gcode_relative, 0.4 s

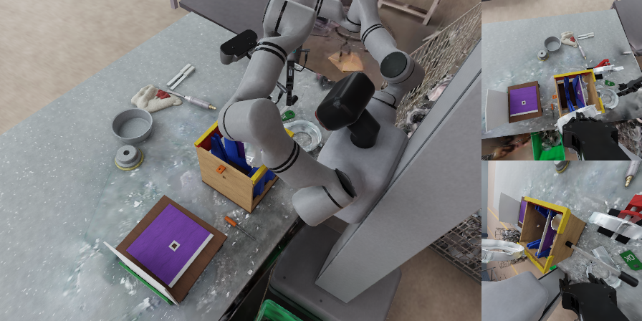R 288 -185 249, -32 47 -82, 32 -76 -56, 59. L 271 92 431, 20 -2 -98, -20 -98 -2, 4. Camera -27 595 1090, 31 -46 -83, -83 -56 0

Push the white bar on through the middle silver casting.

T1 G91 G1 X-0.7 Y-39.8 Z-17.6 A-1.3 B-6.1 C8.2 S60.0
T2 G91 G1 X0.0 Y-0.5 Z0.0 A4.3 B0.6 C-21.4 S0.0
